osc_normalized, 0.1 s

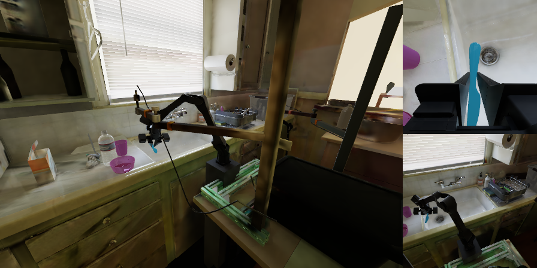R 402 240 215, 46 5 -89, -18 -97 -15, 11. Camera -508 616 643, 70 -62 -35, -66 -75 1

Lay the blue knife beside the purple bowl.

[-0.122, 0.254, 0.015, 0.103, -0.048, 0.168, 0.88]
